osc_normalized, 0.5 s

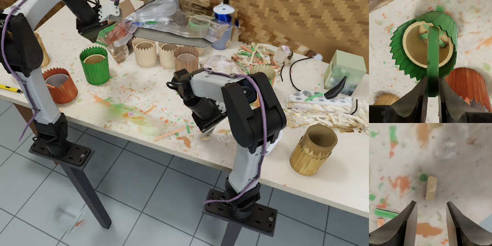R 224 -141 74, 39 -35 -85, -74 -67 -6, 28. L 351 332 227, 34 -18 -92, -85 -48 -22, 10. Camera -362 -270 852, 58 21 -79, 34 -94 0

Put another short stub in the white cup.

[-0.013, 0.074, -0.111, -0.011, -0.022, -0.096, 0.34, 0.027, 0.149, -0.097, 0.049, 0.034, 0.139, 1.00]
